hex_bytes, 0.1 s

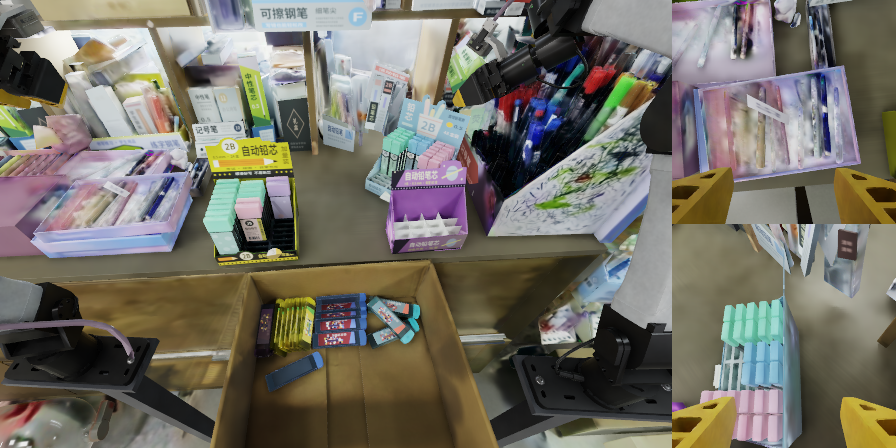R 266 272 624, -64 67 37, 64 19 75, 52. L -452 184 444, 1 88 48, 100 1 -4, 51. Camera 492, -1 72 69, 100 2 0

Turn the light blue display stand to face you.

7DC7FF86D8017F480071580080080080080080071A
